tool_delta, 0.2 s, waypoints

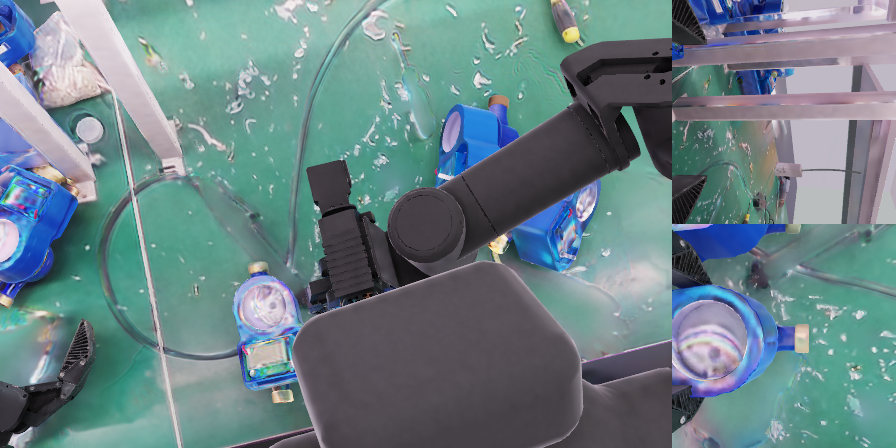R 33 1089 171, 4 100 -3, 97 -3 23, 77. L -327 939 153, 32 7 95, 95 1 -32, 108. Camera 1176, 0 97 24, 100 0 0

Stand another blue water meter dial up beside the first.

R499493505502501498460 L500500500500500500501
